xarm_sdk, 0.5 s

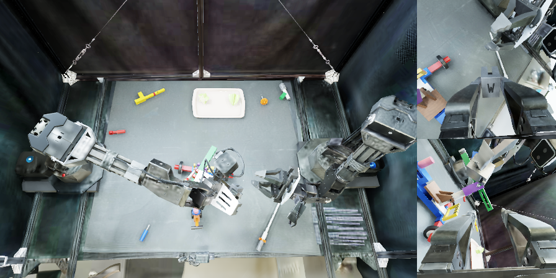R -98 -168 193, 19 98 9, 34 -15 93, 37. L -142 -98 205, 21 -65 -73, -68 -63 36, 26. Camera -319 -5 974, 41 -2 -91, -2 -100 2
right.set_servo_cartesian([-97.9, -168.5, 193.3, 84.6, -21.2, 171.1])
right.set_gripper_position(509)
left.set_servo_cartesian([-141.7, -98.2, 204.7, 153.8, -35.2, -31.4])
left.set_gripper_position(357)

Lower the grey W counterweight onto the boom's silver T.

right.set_servo_cartesian([-94.8, -155.6, 195.7, 86.9, -14.8, 164.3])
right.set_gripper_position(499)
left.set_servo_cartesian([-152.8, -63.7, 218.5, 159.3, -28.4, -32.6])
left.set_gripper_position(0)
